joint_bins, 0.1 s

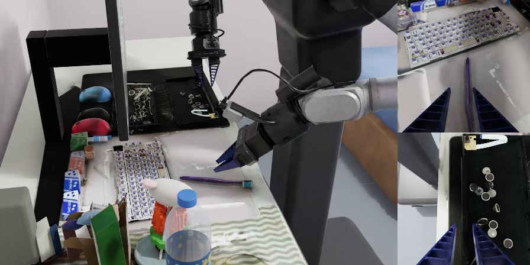R joints -49 -99 102 -110 40 -24 -29, 159 -331 52, -1 51 -86, 100 1 0, 27. L joints 40 26 -25 -133 -3 29 83, 231 148 64, 73 -27 -62, -35 -94 0, 36. Camera 444 1051 688, -16 -85 -50, -98 18 0

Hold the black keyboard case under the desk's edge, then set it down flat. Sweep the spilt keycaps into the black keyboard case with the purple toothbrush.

127 119 125 127 124 119 124 66 128 128 128 128 128 128 128 90
